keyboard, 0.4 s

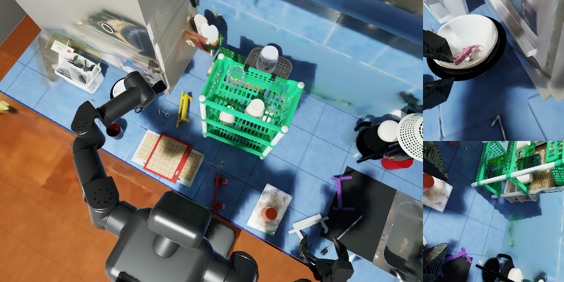R 388 1065 -45, 9 58 81, 99 0 -11, 95. L -380 1329 576, -35 88 31, 54 46 -70, 26. Camera 1435, 0 96 27, 100 0 0

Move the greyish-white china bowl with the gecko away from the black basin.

L> a11 f22 w9 k1 j1 x10
